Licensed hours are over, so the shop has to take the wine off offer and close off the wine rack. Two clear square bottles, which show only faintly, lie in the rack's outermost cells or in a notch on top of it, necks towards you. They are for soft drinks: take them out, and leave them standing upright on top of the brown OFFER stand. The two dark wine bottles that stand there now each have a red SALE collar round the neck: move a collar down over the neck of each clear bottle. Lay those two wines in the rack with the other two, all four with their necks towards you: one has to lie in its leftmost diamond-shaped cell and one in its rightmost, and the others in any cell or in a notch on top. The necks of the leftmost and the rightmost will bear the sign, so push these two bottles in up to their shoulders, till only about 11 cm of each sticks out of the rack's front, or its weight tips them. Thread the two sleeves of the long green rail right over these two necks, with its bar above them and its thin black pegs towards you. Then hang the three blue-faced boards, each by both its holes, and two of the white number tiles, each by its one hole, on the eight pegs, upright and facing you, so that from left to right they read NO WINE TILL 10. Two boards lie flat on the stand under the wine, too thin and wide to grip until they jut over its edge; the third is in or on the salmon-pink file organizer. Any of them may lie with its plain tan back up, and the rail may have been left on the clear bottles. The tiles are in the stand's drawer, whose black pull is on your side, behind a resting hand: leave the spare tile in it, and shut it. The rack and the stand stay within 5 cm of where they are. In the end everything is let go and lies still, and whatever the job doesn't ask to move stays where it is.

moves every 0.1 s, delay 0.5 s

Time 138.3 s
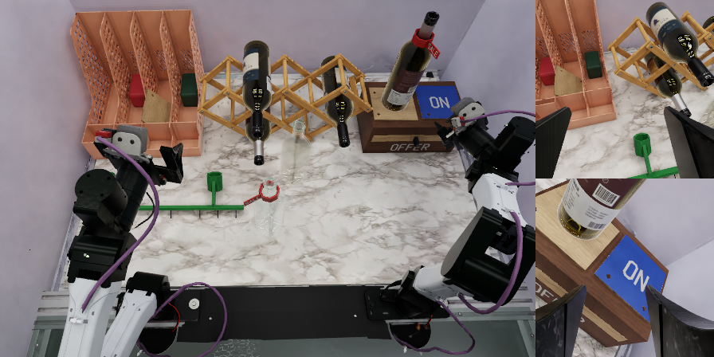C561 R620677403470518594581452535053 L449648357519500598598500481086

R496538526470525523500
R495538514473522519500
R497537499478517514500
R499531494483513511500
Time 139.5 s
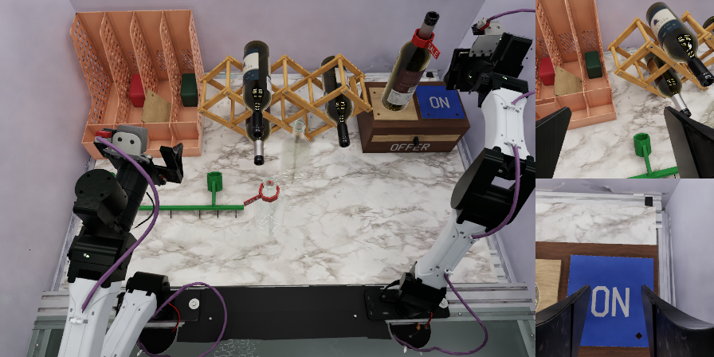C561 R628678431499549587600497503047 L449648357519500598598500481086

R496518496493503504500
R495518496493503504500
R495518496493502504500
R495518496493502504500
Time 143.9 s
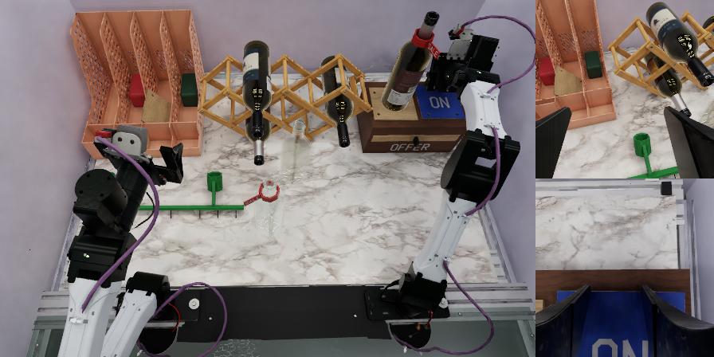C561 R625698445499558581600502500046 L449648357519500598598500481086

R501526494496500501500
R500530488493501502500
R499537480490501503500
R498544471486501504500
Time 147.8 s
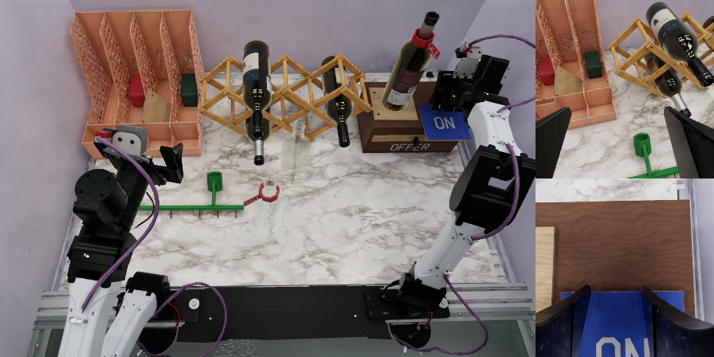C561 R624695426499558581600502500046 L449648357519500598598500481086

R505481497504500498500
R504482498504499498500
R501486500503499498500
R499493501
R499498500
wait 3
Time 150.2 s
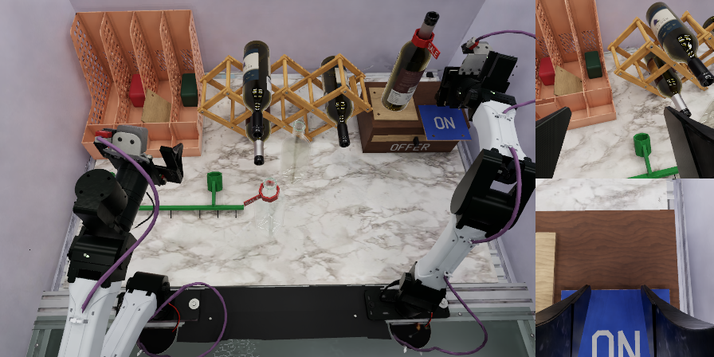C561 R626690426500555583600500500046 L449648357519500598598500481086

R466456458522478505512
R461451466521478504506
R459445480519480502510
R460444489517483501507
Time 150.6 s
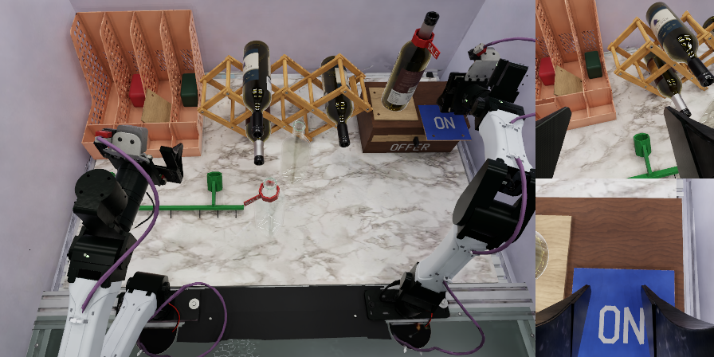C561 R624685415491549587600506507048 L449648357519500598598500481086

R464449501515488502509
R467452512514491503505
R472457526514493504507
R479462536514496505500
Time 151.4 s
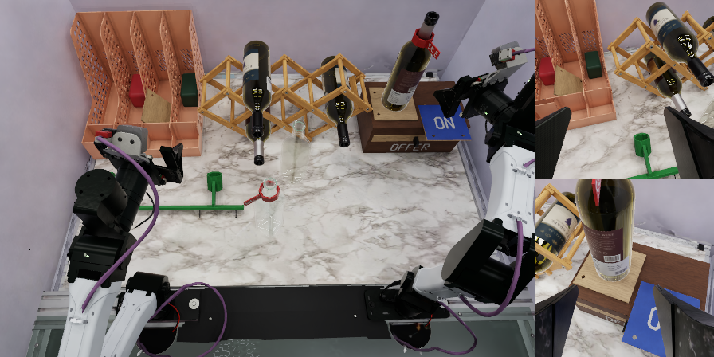C561 R605652401463514592593499537070 L449648357519500598598500481086

R503499517501502504500
R503500514500502503500
R503503514499502503500
R503506514499502503500
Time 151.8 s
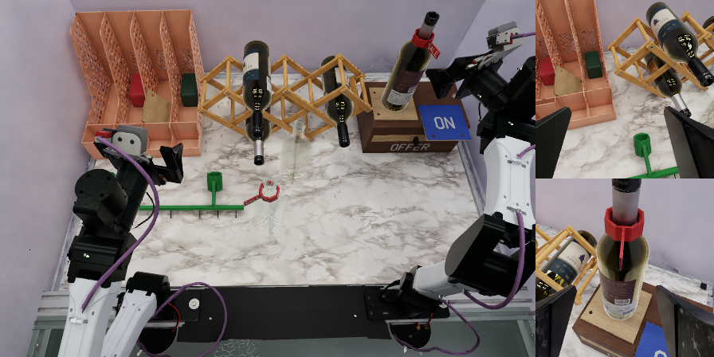C561 R600645408459503591591497541073 L449648357519500598598500481086

R503508514498502504500
R503508514498502504500
R503509514498502504500
R503509514498502503500
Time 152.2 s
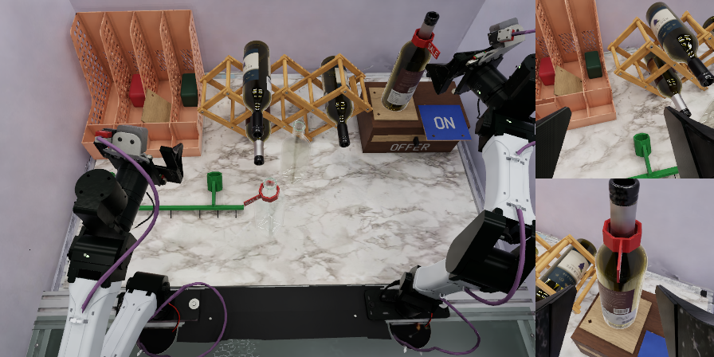C561 R600642409459501591591497541073 L449648357519500598598500481086

R503510514498502503500
R503510514497502503500
R503511514497502503500
R503511514497502503500
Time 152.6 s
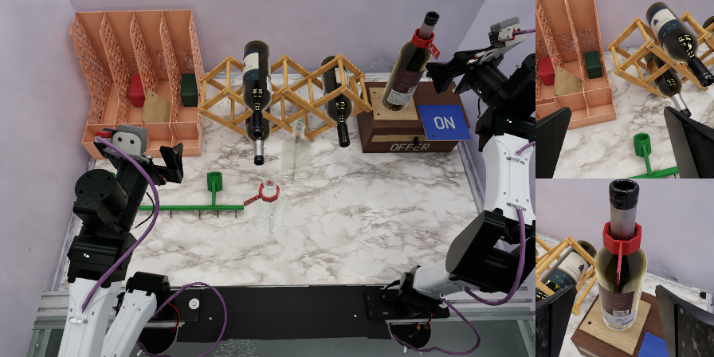C561 R600642409459500591591497541073 L449648357519500598598500481086

R503511514497502503500
R503511514497502503500
R503510514497502503500
R503510512497502503500
R503504507499502503500
R501499503
R501498502
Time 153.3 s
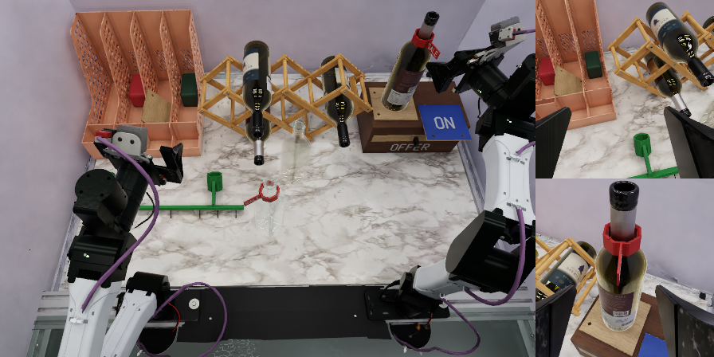C561 R600642409459500591591497541073 L449648357519500598598500481086

R500498502
R500499501
hold
hold
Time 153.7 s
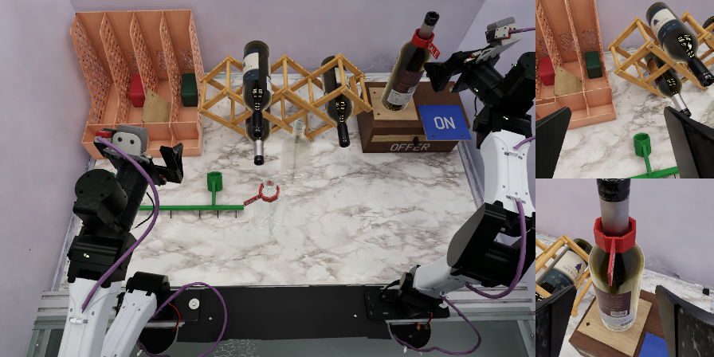C561 R600645412460501592592500540073 L449648357519500598598500481086

R498499506
R497499511
R493501519499502501500
R491502525498504502500
R490503529498505502500
R491503529498506502500
R493502529498507501500
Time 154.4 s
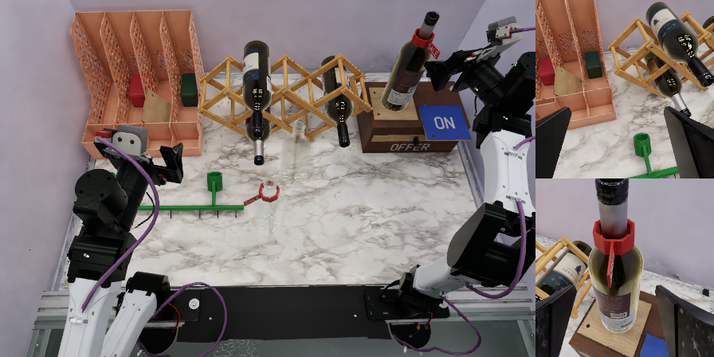C561 R600644412460501592592500540073 L449648357519500598598500481086

R494502528498507501500
R495502525497507501500
R497504521497506501500
R500506514497505501500
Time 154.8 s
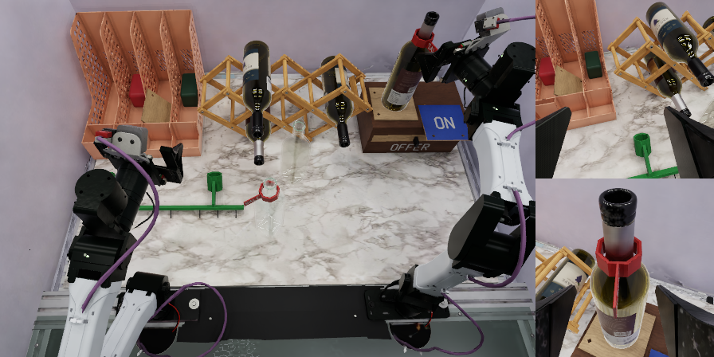C561 R595644420461501592592500539073 L449648357519500598598500481086

R502507509497504500500
R503507505497503500500
R502505504
R502502502499501500500
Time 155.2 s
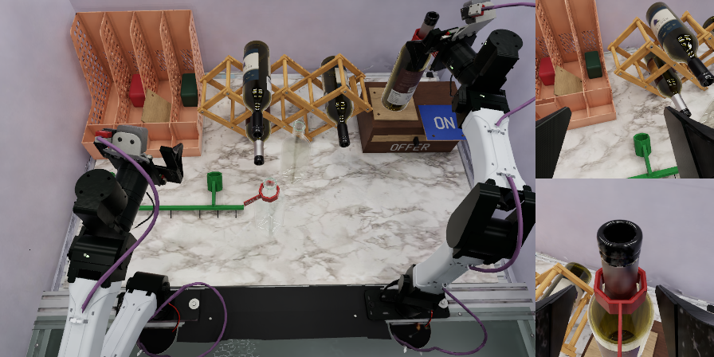C561 R592643428466500594594500534073 L449648357519500598598500481086

R501499501500500500500
R501500500500500500460
R501500500500500500460
R501500501500500500460
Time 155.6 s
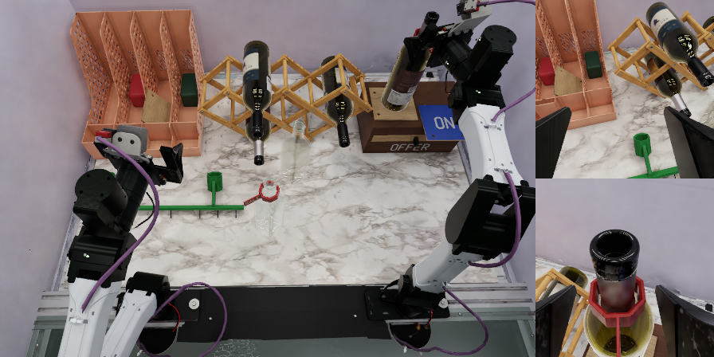C561 R592643429468501595595501532073 L449648357519500598598500481086

R500500500500500500460
R500500500500500500460
R500500500500500500460
hold
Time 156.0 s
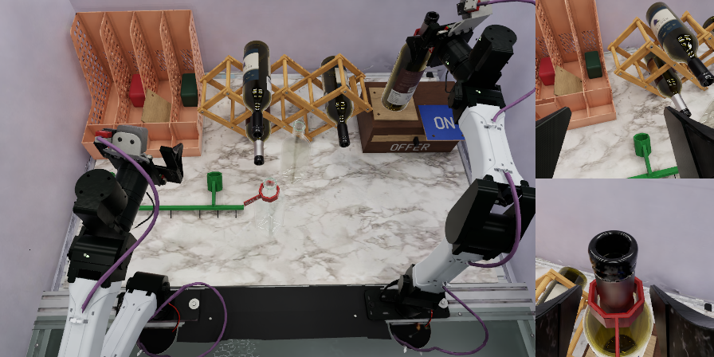C561 R592643429469501595595501531044 L449648357519500598598500481086

hold
hold
hold
R499498501499499499490
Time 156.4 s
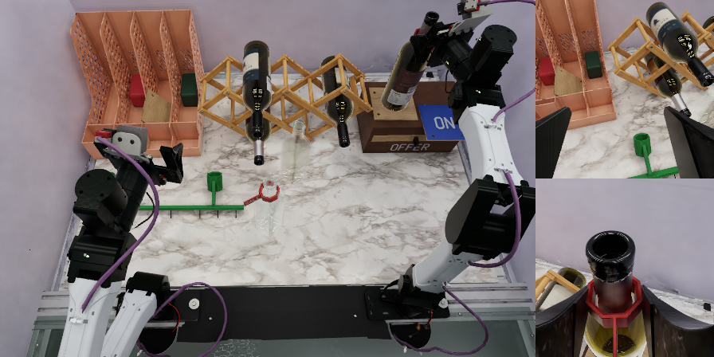C561 R593643429469501595595501531044 L449648357519500598598500481086

R498496502498498499490
R498483502
R498473502
R498468501498498499490
R498467500497498499490
R499472500495499500490
R499478501493499500490
R499489501492499500490
R499497501492499500490
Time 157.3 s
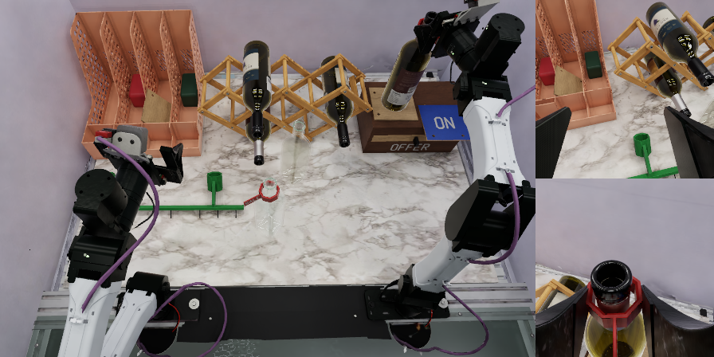C561 R593632430469498595595499531044 L449648357519500598598500481086

R500503486492499500490
R501503471493500500490
R497505463495499500490
R491500455
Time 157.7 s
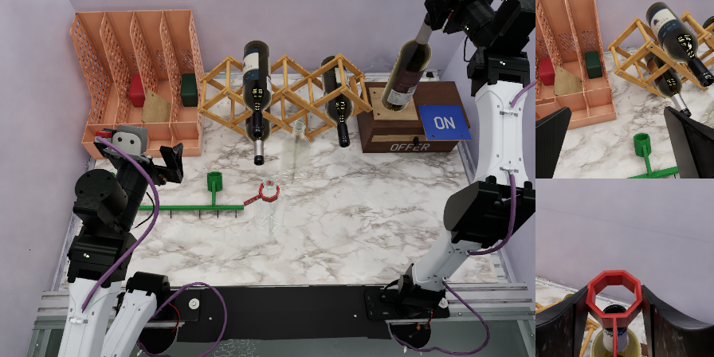C561 R592617430469496595595498531044 L449648357519500598598500481086

R477506449501496500490
R465518448502494500490
R455533450502492500490
R448535454503491500490
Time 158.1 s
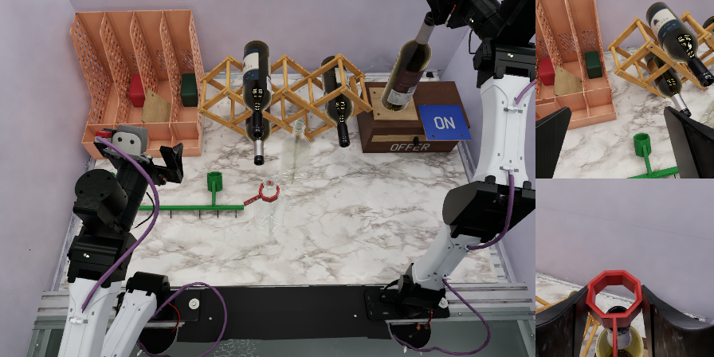C561 R592619427469502595595501531044 L449648357519500598598500481086

R450533456505492500490
R453533457505493500490
R455532457505494500490
R455532458505495500490
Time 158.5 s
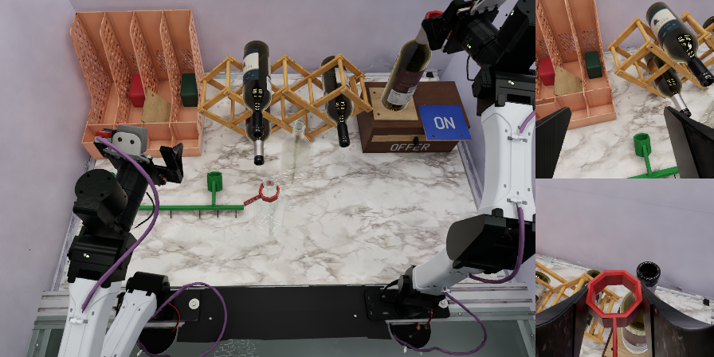C561 R583625410464505593593503536044 L449648357519500598598500481086

R456533459505495501490
R457536459504496501490
R460537462503496501490
R461536463503497501490
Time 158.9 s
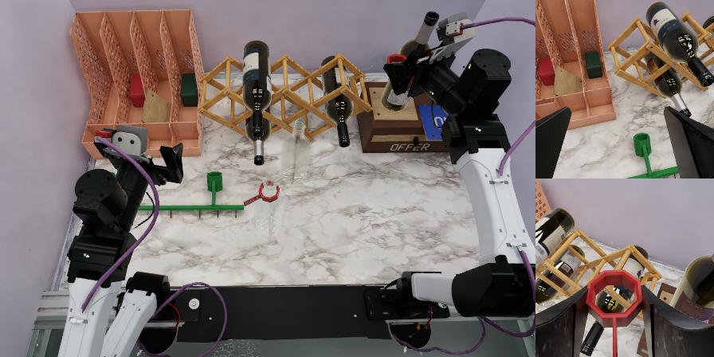C561 R565638395453505588588503547044 L449648357519500598598500481086

R467531469503499502490
R472528474503500502490
R483520484503502502490
R490514490502503502490
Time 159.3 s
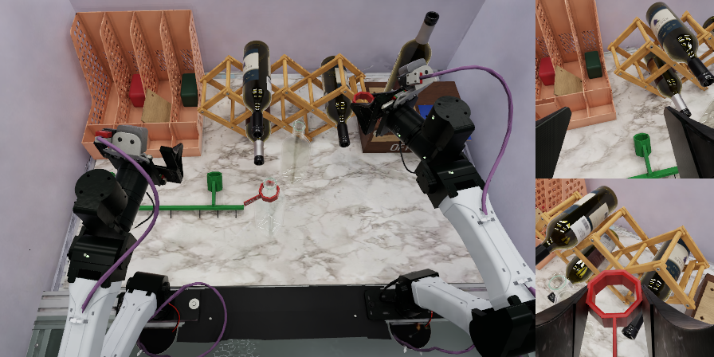C561 R548650379444504583583502556044 L449648357519500598598500481086

R497507496502504502490
R500504499502503502490
R502503500502503502490
R503504501
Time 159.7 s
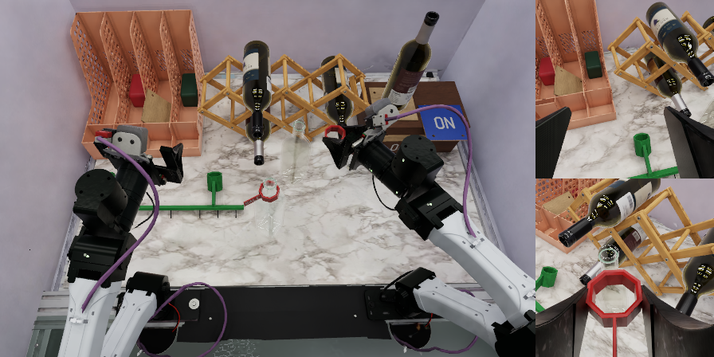C561 R536660368438504578578501562044 L449648357519500598598500481086

R502504500
R502504500
R501504500
R501505499
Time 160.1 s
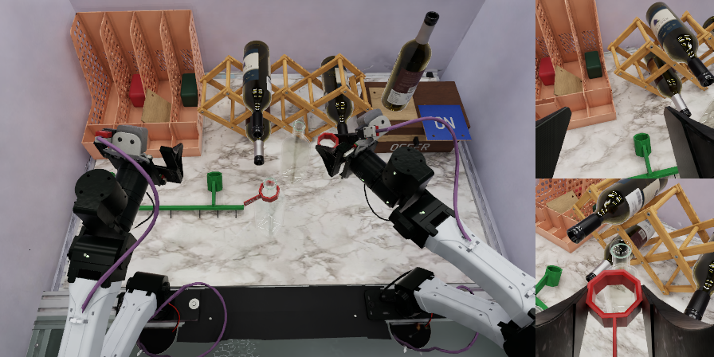C561 R534661367439502580580501561044 L449648357519500598598500481086

R501505499
R501505499
R501505499
R501505499
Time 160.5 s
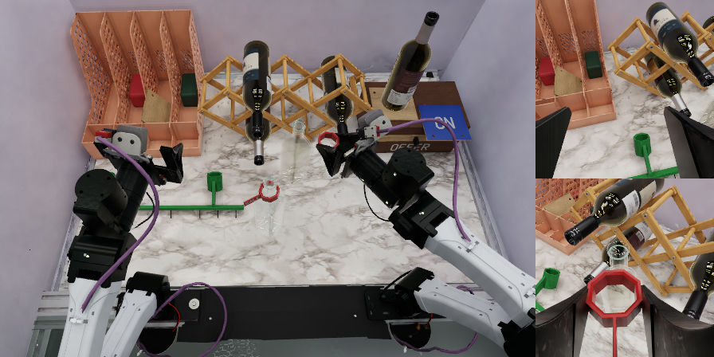C561 R534661367440501580580501560044 L449648357519500598598500481086

R501505499
R500503500
hold
hold
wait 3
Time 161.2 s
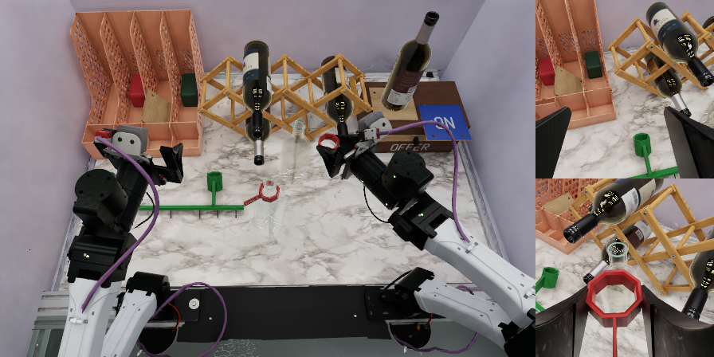C561 R535662367441501580580501559044 L449648357519500598598500481086

hold
R497501504
R495500507
R487498517
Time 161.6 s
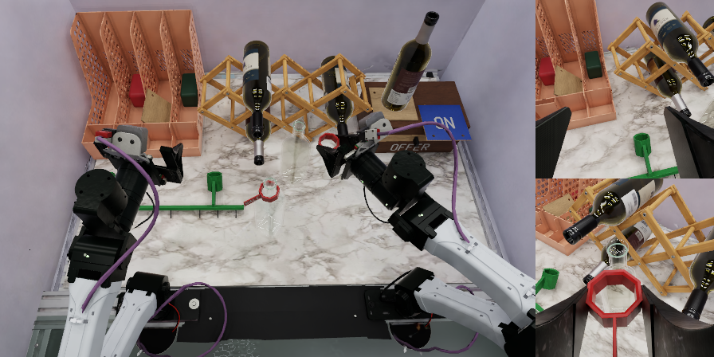C561 R535662367441500580580501559044 L449648357519500598598500481086

R480495526
R474487535
R470476539503500502490
R469468540505500504490
R469467541506500504490
R477478531505500504490
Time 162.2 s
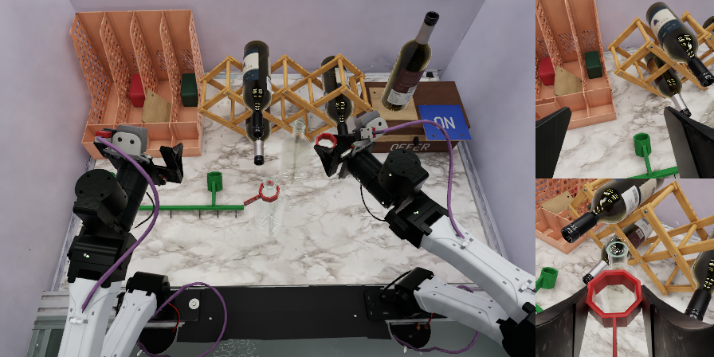C561 R532666370441505580580501559044 L449648357519500598598500481086

R485489521505500503490
R493497510504500503490
R496498505504500503490
R498501503503500502490
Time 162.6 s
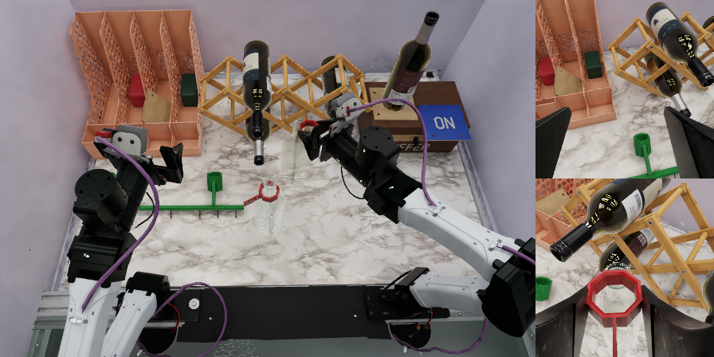C561 R523665382441506580580501559044 L449648357519500598598500481086

R499505502
R498505502
R499503503
R499503502
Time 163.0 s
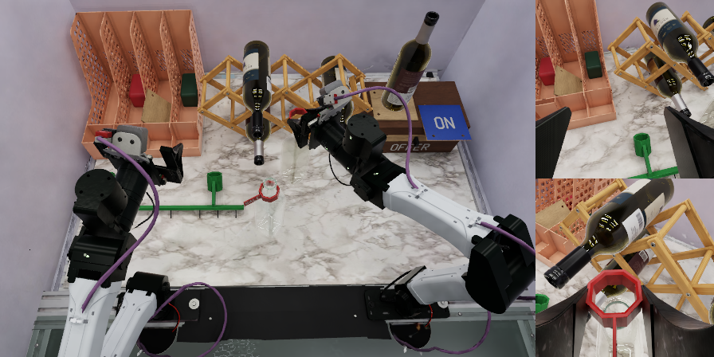C561 R519664387441502580580501559044 L449648357519500598598500481086

R499503502
R499504502
R499504502
R499504502
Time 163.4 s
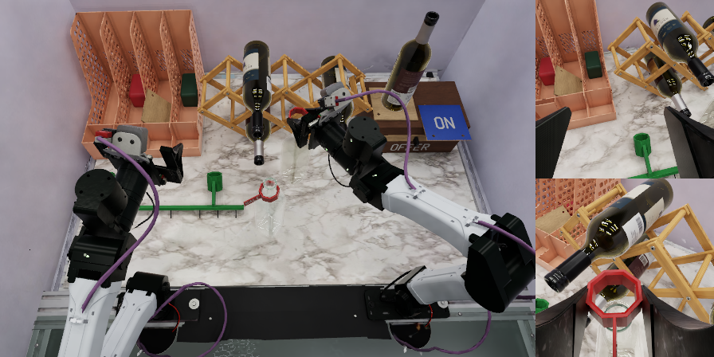C561 R519664387440500580580501559044 L449648357519500598598500481086

R499504502
R499505502
R499504502
R499504502
R499503501
R499503501
R499502501
R499502501
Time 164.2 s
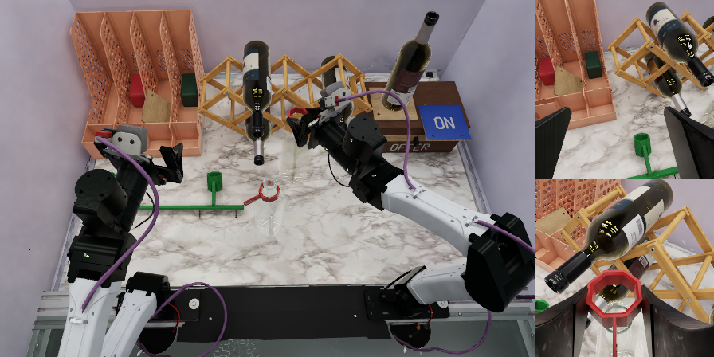C561 R519664387440500580580501559044 L449648357519500598598500481086

R499503501
R499503501
R500502502
R500502501
R500503501
R500503501
R500502501
R500502501
R500503501
R499503501
R500497501
R501493500
R502485499
R503478498
R503484498
R503489498
R503498498
R503504498
R503505499
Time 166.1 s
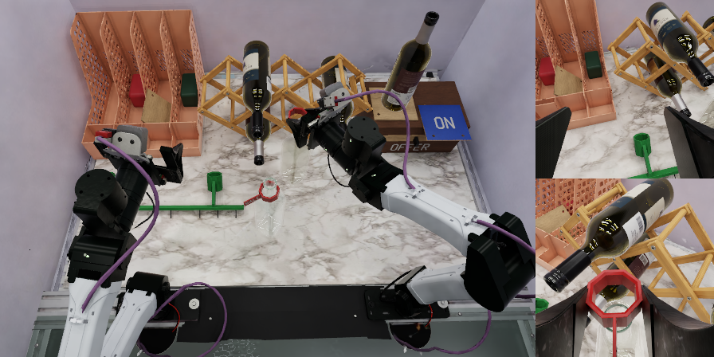C561 R519665387440502580580501560044 L449648357519500598598500481086

R502502499
R502496500
R501494500
R501496500
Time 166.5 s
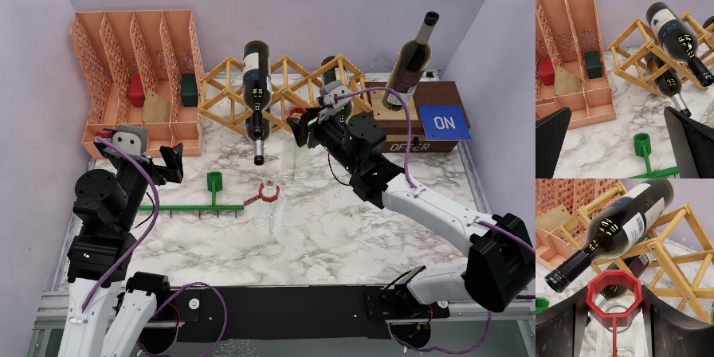C561 R519665387440502580580501560044 L449648357519500598598500481086

R502497500
R502497500
R502497500
R501497500
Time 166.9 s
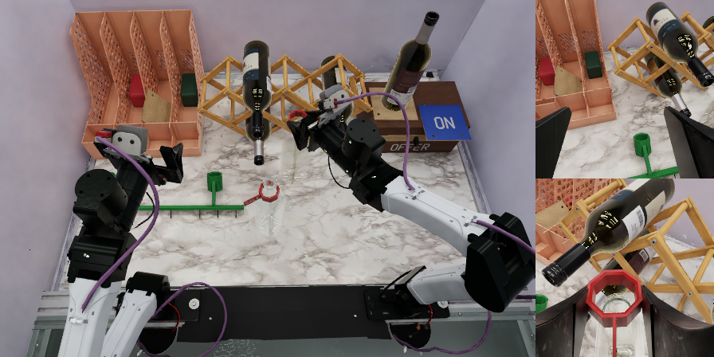C561 R519667387440502580580501560044 L449648357519500598598500481086

R502497500
R502497500
R502497500
R502497500
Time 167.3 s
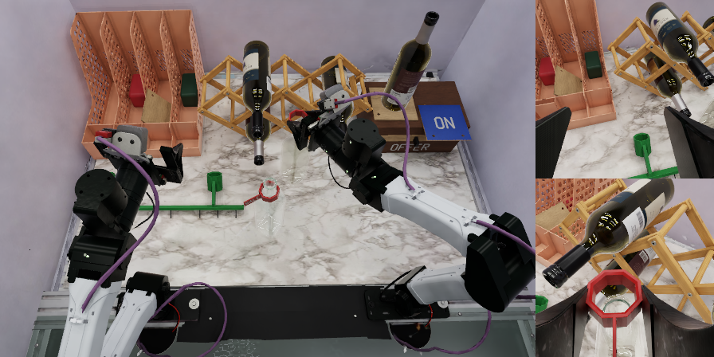C561 R519666387440501580580501560044 L449648357519500598598500481086

R502497500
R501497500
R501497500
R501497500
R501497500
R501497499
R500497499
R500497499
R501497500
R501497500
R501497500
R500497499
R500497499
R501497499
R501500500
R502502500
R501506499
R501509499
R500512500
R500515500
R499522500
R498528501
R498530502
R498527503
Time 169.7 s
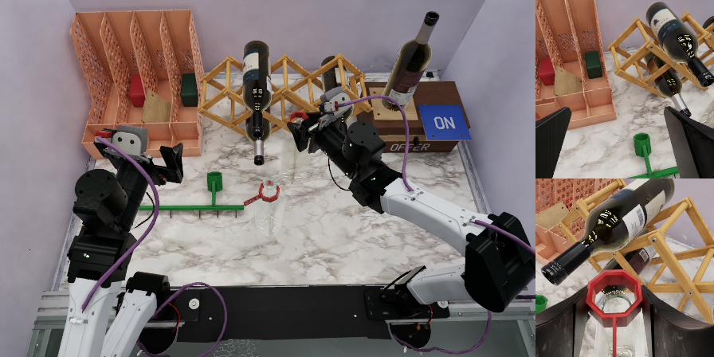C561 R519668386441500580580501559044 L449648357519500598598500481086

R498522502
R497518502
R498512502
R498508502
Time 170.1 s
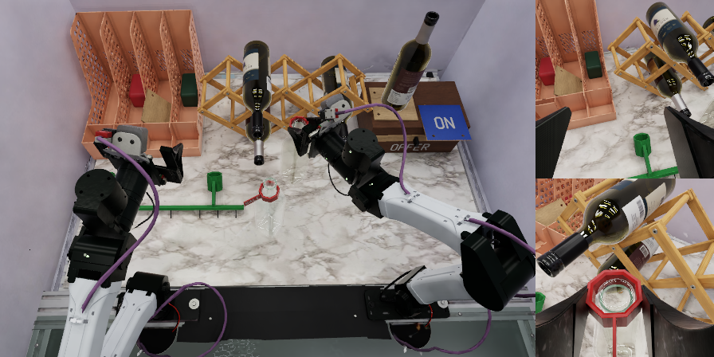C561 R520675386441501580580501559044 L449648357519500598598500481086

R499504502
R498505502
R499506502
R499507502
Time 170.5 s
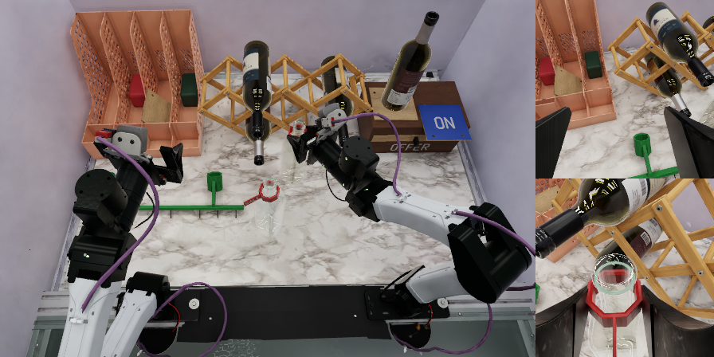C561 R520680386441501580580501559044 L449648357519500598598500481086

R499507502
R499507502
R499507501
R499507501
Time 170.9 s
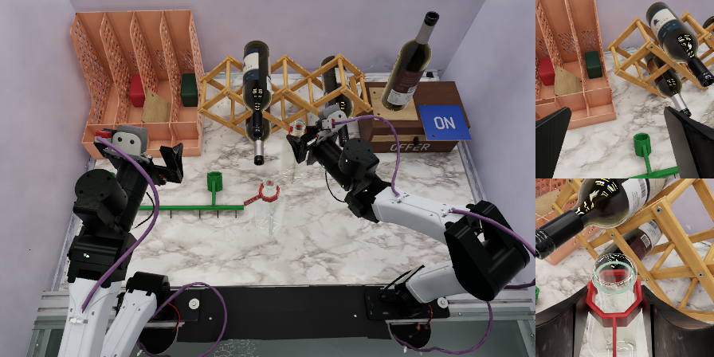C561 R520679386441499580580501559044 L449648357519500598598500481086

R499507501
R499507501
R499507502
R499507501
R499507501
R499506500
R499506501
R500506501
R500506501
